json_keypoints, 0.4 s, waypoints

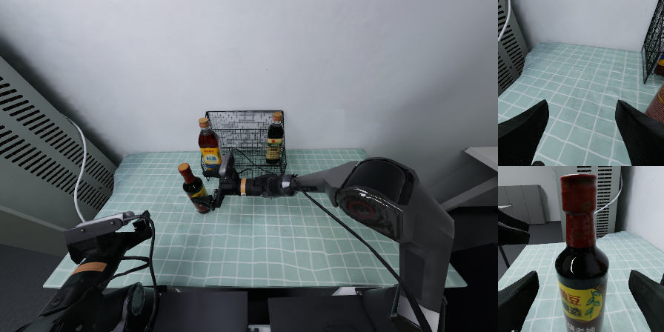R 286 185 152, 9 99 -10, 100 -9 -3, 99. L 170 349 162, 88 29 -39, 30 -95 -3, 69. Camera 18 17 530, 69 2 -73, 0 -100 -2
{"right": {"points": [275.6, 66.5, 164.4, 226.8, 190.8, 153.8, 345.6, 179.9, 150.3]}, "left": {"points": [64.9, 314.9, 208.6, 183.3, 307.1, 160.7, 156.6, 391.8, 163.3]}}

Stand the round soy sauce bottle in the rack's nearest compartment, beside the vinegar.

{"right": {"points": [278.8, 103.7, 155.6, 229.7, 228.0, 143.8, 349.0, 217.1, 141.7]}, "left": {"points": [64.9, 314.9, 208.3, 183.5, 306.9, 160.5, 156.4, 392.3, 163.2]}}
